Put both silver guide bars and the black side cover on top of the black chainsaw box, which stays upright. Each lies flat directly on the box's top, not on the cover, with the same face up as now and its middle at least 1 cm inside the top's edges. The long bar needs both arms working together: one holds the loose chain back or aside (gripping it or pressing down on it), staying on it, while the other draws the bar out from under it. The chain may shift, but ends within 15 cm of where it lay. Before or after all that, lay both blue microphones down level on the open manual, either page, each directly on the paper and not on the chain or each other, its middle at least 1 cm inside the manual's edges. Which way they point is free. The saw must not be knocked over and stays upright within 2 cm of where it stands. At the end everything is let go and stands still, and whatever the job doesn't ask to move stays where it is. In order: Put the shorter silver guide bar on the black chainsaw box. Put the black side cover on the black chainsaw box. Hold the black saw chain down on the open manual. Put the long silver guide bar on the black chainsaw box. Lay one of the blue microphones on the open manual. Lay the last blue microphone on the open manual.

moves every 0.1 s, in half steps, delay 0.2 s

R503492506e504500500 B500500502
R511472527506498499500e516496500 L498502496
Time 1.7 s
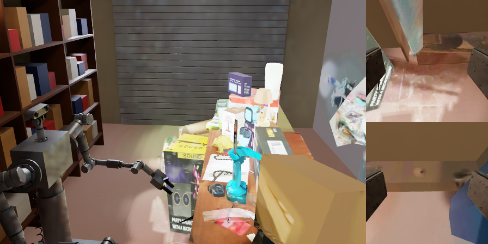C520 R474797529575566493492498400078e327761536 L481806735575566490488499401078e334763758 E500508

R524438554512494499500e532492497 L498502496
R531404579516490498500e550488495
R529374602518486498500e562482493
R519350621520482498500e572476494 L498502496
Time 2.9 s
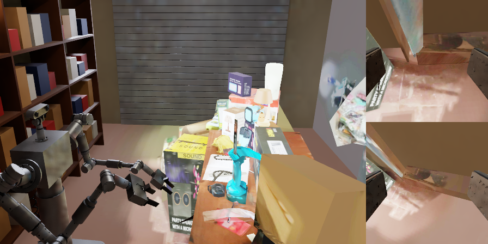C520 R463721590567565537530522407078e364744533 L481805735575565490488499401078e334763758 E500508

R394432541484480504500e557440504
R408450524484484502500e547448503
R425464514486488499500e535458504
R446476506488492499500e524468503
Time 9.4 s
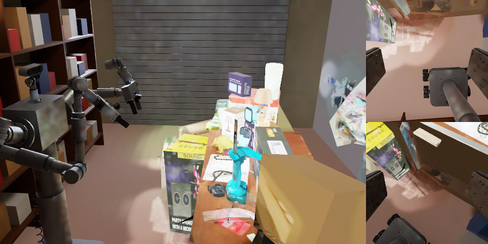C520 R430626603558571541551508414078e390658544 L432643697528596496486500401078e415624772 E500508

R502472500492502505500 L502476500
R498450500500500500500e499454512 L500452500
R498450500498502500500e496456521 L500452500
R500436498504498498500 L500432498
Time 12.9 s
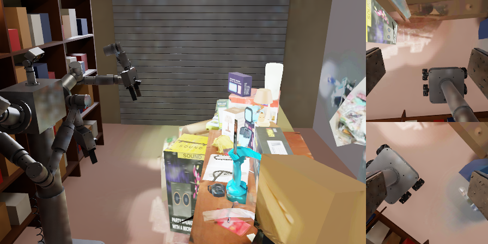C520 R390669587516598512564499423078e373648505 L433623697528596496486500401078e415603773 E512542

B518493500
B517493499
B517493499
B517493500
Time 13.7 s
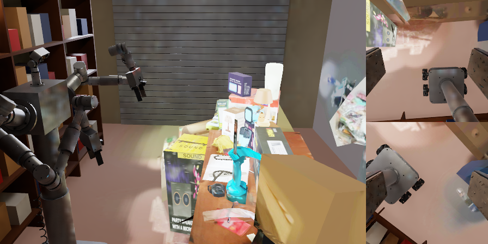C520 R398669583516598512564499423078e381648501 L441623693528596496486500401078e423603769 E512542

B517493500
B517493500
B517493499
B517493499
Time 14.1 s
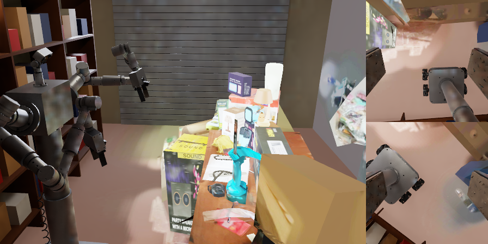C520 R403669581516598512564499423078e385648499 L446623691528596496486500401078e428603767 E512542

B518493500
B518494500
B518494499
B517494499
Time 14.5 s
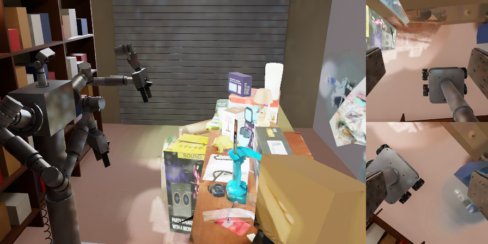C520 R407669578516598512564499423078e390648497 L450623688528596496486500401078e432603764 E512542

B517493499
B517493500
B517493500
B517493499
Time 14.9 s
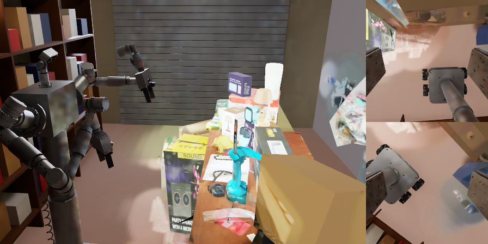C520 R412669576516598512564499423078e394648494 L455623686528596496485500401078e437603762 E512542

B517494499
B517494499
B518494500
B518493500
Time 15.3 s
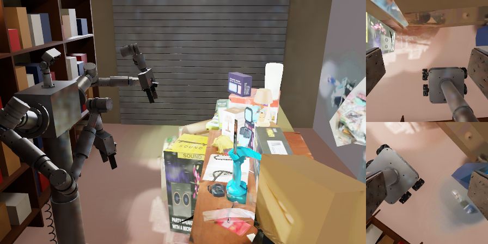C520 R416669574516598512564499423078e398648492 L459623684528596496485500401078e441603760 E512542

B518493499
B518493500
B517493500
B517493499
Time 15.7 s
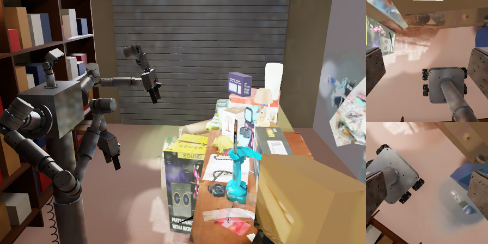C520 R421669572516598512563499423078e403648490 L464623682528596496485500401078e446603758 E512542

B517493499
B517494499
B517494499
B517494500
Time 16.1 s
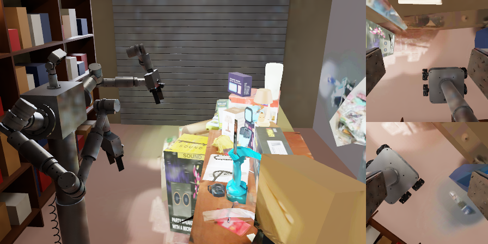C520 R425669569516598512563499423078e407648488 L468623679528596496485500401078e451603755 E512542

B518493500
B518493500
B518493499
B518493499
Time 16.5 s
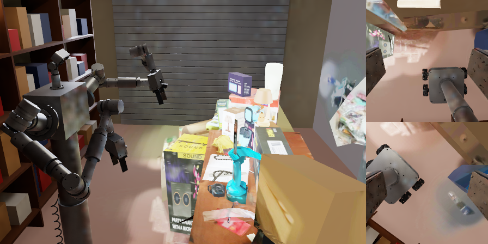C520 R429669567516598512563499423078e411648486 L473623677528596496485500401078e455603753 E512542

B517494499
B517494500
B517494500
B517493499
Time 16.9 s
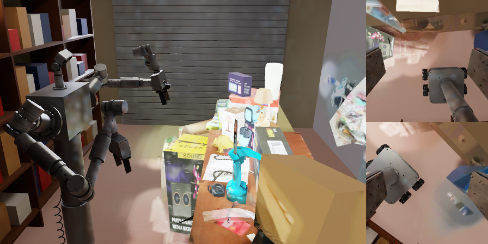C520 R434669565516598512563499423078e416648483 L477623675528596496485500401078e460603751 E512542

B517493499
B517493500
B518493500
B518493499
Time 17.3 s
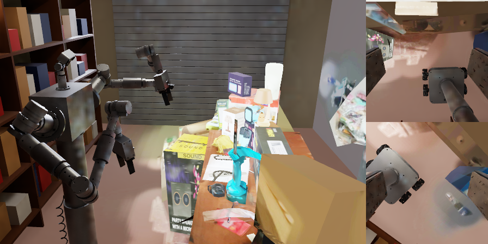C520 R438669563516598512563499422078e420648481 L482623672528596496485500401078e464603749 E512542

B518493499
B517494500
B517494499
B517494499
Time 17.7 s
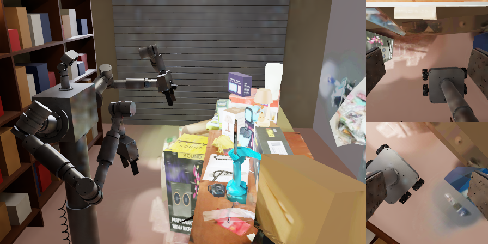C520 R443669560516598512563499422078e424648479 L486623670528596496485500401078e469603746 E512542

B517493500
B518493500
B518493499
B518493499
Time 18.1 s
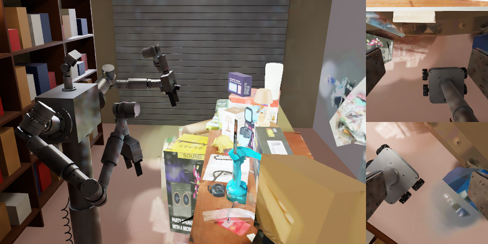C520 R447669558516598512563499422078e429648477 L491623668528596496485500401078e473603744 E512542

B517494499
B517494499
B517494500
B517493500
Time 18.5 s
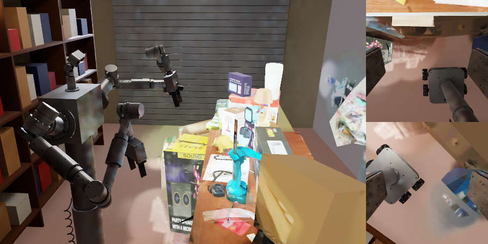C520 R452669556516598512563499422078e433648474 L495623666528596496485500401078e478603742 E512542

B518493499
B518493499
B518493500
B517493500
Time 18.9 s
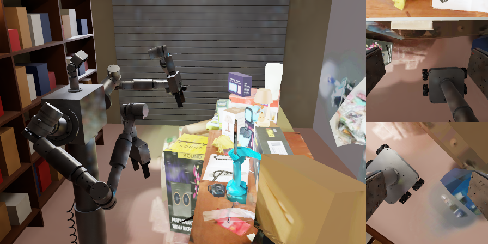C520 R456669554516598512563499422078e437648472 L500623663528596496485500401078e483603739 E512542

B517493499
B517494499
B517494499
B517494499
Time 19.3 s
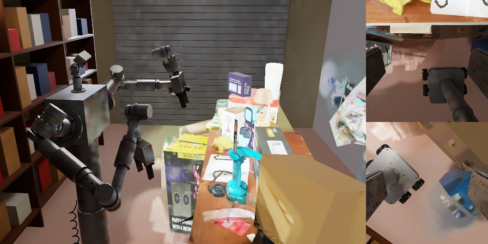C520 R460669551516598512563499422078e442648470 L504623661528596496485500401078e487603737 E512542

B517493500
B517493500
B518493499
B518493499
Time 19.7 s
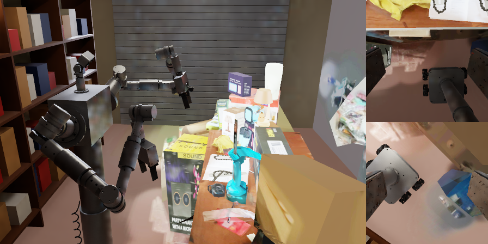C520 R465669549516598512563499422078e446648468 L509623659528596496484500401078e492603735 E512542

B518494500
B518494500
B517494499
B517493499
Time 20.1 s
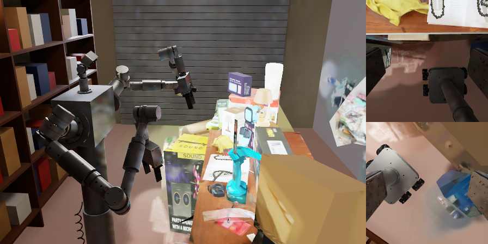C520 R469669547516598512563499422078e450648465 L513623656528596496484500401078e496603732 E512542

B517493499
B517493500
B517493500
B517494499
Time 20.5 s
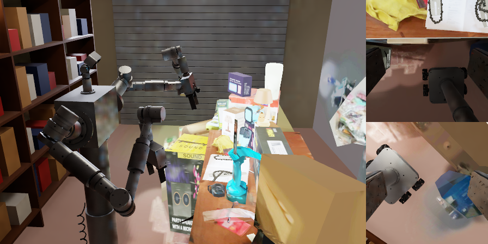C520 R474669545516598512563499422078e455648463 L518623654528596496484500401078e501603730 E512542

B518494499
B518494499
B518493500
B518493500
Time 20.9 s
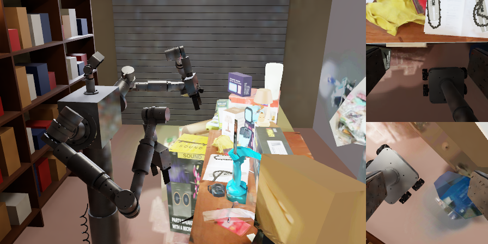C520 R478669542516598512563499422078e459648461 L522623652528596496484500401078e505603728 E512542

B517493500
B517493499
B517493499
B517494499
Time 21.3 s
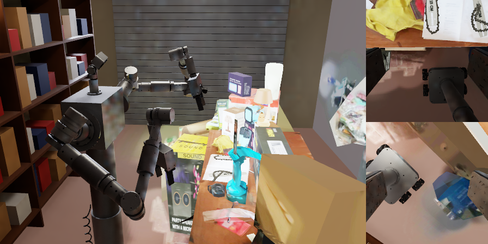C520 R482669540516598512563499422078e464648458 L527623649528596495484500401078e510603726 E512542

B517494499
B517494500
B518493500
B518493500
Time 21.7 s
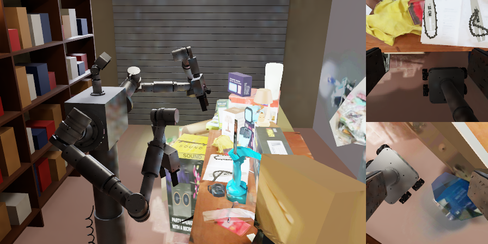C520 R487669538516598512562499422078e468648456 L531623647528596495484500401078e515603723 E512542

B518493499
B518493499
B517493499
B517494499
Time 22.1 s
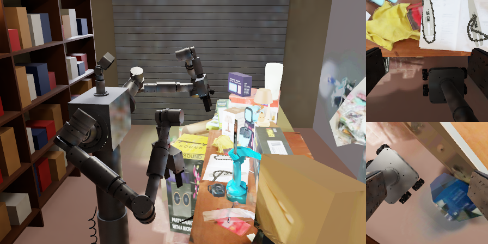C520 R491669535516598512562499422078e472648454 L536623645528596495484500401078e519603721 E512542

B517494499
B517494500
B517493500
B517493500
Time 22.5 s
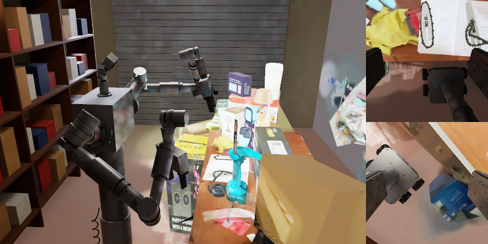C520 R496669533516598512562499422078e476648452 L540623642528596495484500401078e524603719 E512542

B518493499
B518493499
B518494500
B517494500
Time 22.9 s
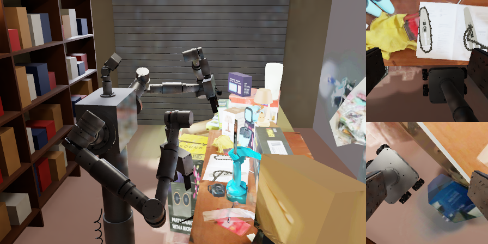C520 R500669531516598512562499422078e481648449 L545623640528596495484500401078e528603716 E512542

B517494499
B517493499
B517493499
B518493500
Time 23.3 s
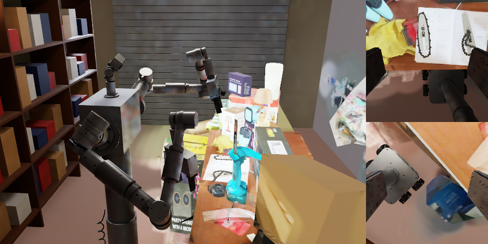C520 R504669529516598512562499422078e485648447 L549623638528596495484500401078e533603714 E512542

B518493500
B518493499
B517493499
B517494499
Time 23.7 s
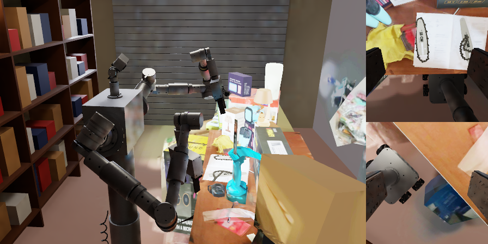C520 R509669526516598512562499422078e489648445 L554623635528596495484500401078e537603712 E512542

B517494499
B513495500
B508497500
hold
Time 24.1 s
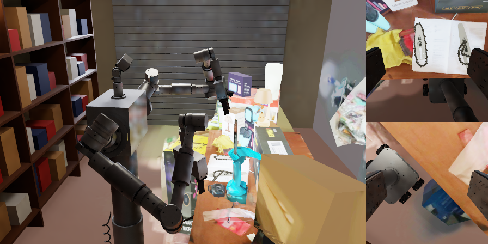C520 R513669524516598512562499422078e493648443 L558623633528596495483500401078e542603709 E512542

hold
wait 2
L512524495498500502500e495512508
L543584488497494508500e489540517
L575662488499488516500e478570528
